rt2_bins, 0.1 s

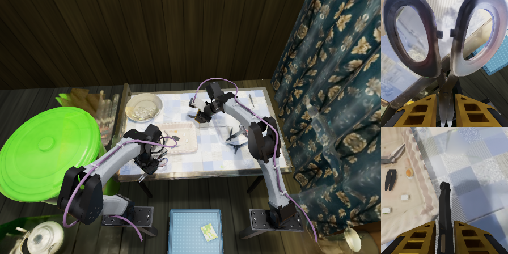R 468 22 77, 15 60 -78, 96 -27 -3, 15. L 181 228 83, -5 1 -100, -61 -80 2, 16. Camera -141 28 926, 54 3 -84, 3 -100 -1

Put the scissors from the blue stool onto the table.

0 120 134 127 127 128 133 255 136 133 127 128 128 137 255
